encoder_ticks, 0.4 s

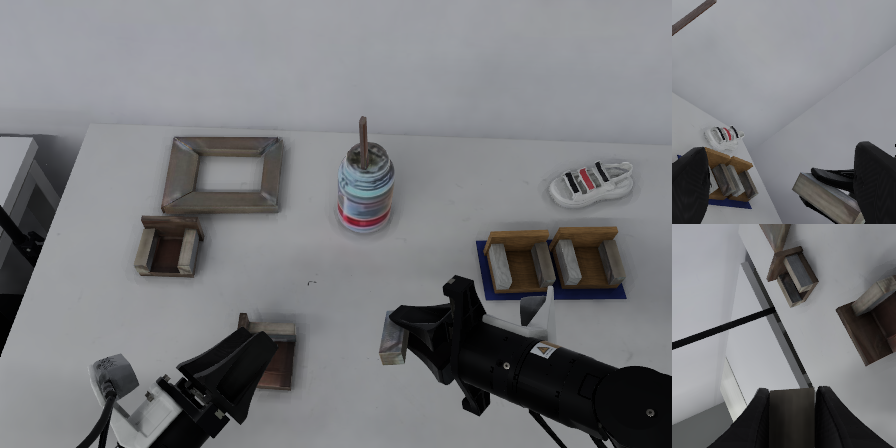R joints 41 70 -42 69 14 27, 244 -19 221, 50 73 -46, -45 -24 -86, 17. L joints -49 47 -4 -16 -46 -44, 207 131 234, 80 -59 10, -42 -42 81, 60. Camera -5 38 762, 56 3 -83, 6 -100 0
2512,2839,1571,2836,2206,2358,17,1493,2582,1998,1861,1525,1545,60

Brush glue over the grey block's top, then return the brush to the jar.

2583,2805,1663,2547,1826,2888,0,1583,2850,1890,1851,1474,1823,60
